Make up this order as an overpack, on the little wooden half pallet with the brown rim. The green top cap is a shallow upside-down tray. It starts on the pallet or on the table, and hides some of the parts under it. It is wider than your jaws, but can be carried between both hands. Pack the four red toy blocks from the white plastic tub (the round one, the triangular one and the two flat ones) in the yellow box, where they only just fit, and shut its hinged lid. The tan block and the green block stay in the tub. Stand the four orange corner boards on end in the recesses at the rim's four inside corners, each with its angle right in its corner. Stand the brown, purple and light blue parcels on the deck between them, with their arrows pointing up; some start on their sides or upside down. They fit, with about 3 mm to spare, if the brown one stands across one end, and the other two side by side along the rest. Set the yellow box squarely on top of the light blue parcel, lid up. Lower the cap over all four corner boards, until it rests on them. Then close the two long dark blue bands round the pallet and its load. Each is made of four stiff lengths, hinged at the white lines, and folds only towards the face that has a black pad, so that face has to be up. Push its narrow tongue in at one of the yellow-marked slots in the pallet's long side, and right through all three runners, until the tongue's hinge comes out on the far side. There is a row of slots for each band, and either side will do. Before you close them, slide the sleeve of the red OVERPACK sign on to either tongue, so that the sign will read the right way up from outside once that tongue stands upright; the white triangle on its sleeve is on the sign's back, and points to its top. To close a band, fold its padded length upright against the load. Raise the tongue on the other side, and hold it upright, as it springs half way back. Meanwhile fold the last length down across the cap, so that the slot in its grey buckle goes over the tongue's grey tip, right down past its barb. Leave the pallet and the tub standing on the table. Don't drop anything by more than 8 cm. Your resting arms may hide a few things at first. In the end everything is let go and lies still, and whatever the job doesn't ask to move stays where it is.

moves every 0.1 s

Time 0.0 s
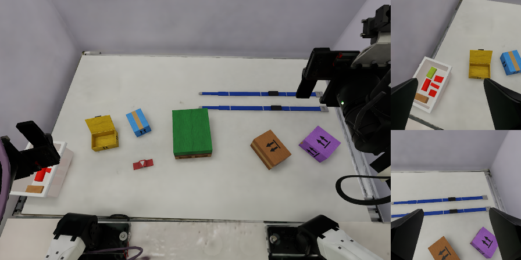C563 R565584323514519597599488488093 L404601293465530589594511534092

R482510502499486498488 L518506510500514501489
R465521504498471496488 L537512521501529502489
R450537504496458494472 L554524531500543503472
R444541503496451493479 L564528535500551503480
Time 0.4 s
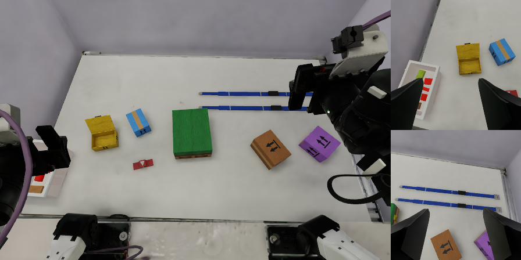C563 R558595324494527596598484511069 L412609298484535592598513512070

R442544503496447494465 L568527536502555503466
R440547504496446494479 L572525536503557503479
R441550503496446494465 L575526535504558502465
R442551502496445494479 L576526533504559502479
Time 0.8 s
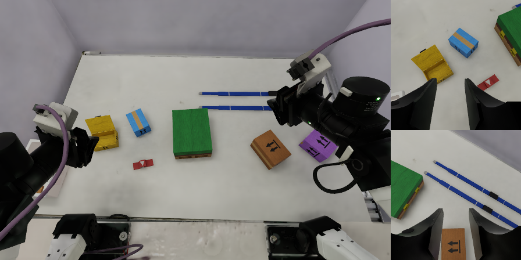C563 R545614326454540579581483555029 L430623308528542586593512464030

R444549500495446494473 L575527531505559501472
R448544498495446495486 L574527529506559500486
R447542494496446497491 L571522530507558500490
R445541491495445498500 L569517531509557499500
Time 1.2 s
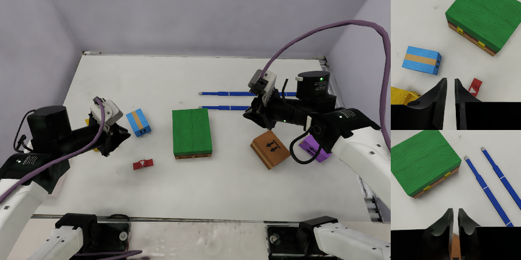C563 R532635328428555543546491588008 L449641317566550556562505422008

R448541494495448498500 L565518528505554497500
R452543496494451497500 L562514527504552495500
R461538499496461498500 L553512527505543496500
R468534501497469499500 L544515522504534497500
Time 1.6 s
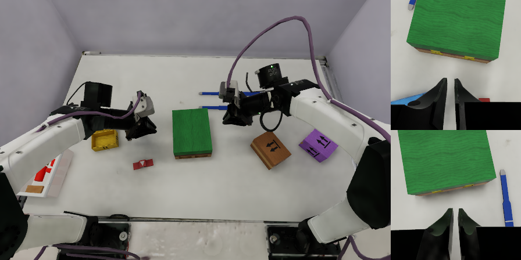C563 R519653331422562505505499600008 L465654327582554519523500403008

R478526497498481501500 L532516510502522496500
R482521496498489504500 L523514503501513494500
R489509495499494505500 L516503498501507494500
R491501496500496505500 L512494499503505493500
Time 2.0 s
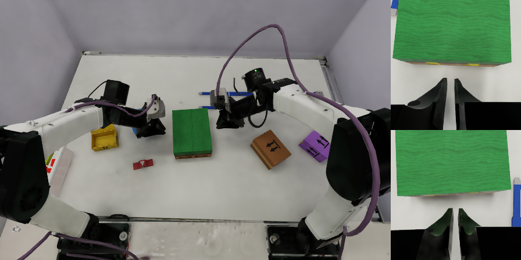C563 R515661332423564496495500600008 L470661330583555510512500401008

R493498495499497505500 L510490497502504494500
R493497494499497505500 L509491494501504494500
R494497493498497505500 L508492492499504494500
R494497493498497504500 L508492492499504494500
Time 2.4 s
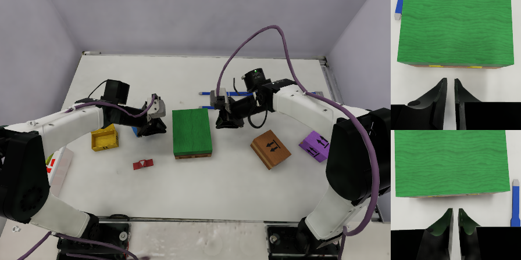C563 R515661332422563496494499600008 L471660330584553510511502401008

R494497494498497504500 L507492493499504495500
R496498495499498502500 L506494494499503497500
R498499497 L503496496
L501497497
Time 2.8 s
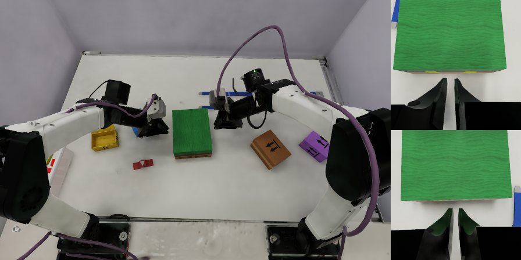C563 R513660331420560494492500600008 L473659329586550507508500400008

L499498499
L499498500
L499498501
L499497502
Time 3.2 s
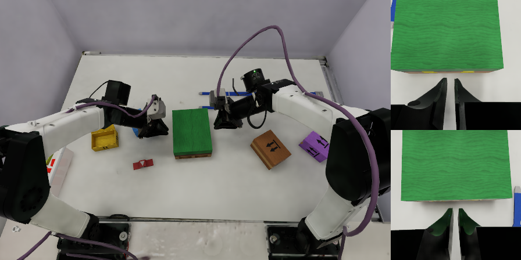C563 R513660331420560494492500600008 L473659328586550506508499400008

L499497503
L499497503
L499497503
L499497503
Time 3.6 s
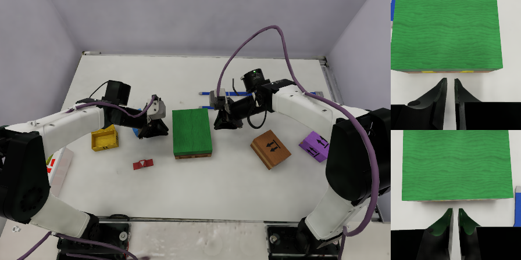C563 R513660331420560494492500600008 L473659328586550506508499400008

L499497503
L499498503
L500499503
L500499503
L500499503
L500499503
L500499502
L500500502
L499500502
R498506503 L502505505502499500500
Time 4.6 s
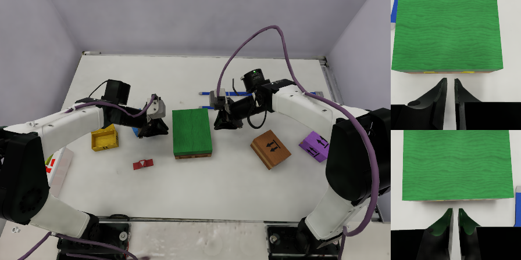C563 R513660331420560493492500600008 L473659328586550507508500400008

R496511504 L504510508
R495514505501501500500 L506513509
R494513506 L506517507501498501500
R495508505502502501500 L505519503
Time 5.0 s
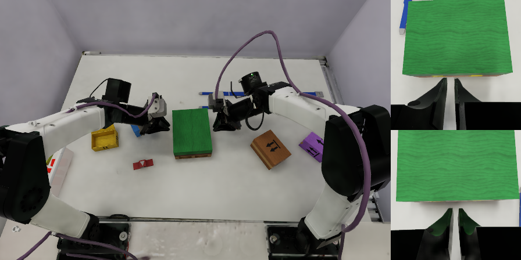C563 R513664331421560493492501600008 L474658331587548510508506400008

R494505504 L505521499496499501500
R494505502501501500500 L504523495494499501500
R493506500 L505526491492500501500
R492507499 L506526490492500501500
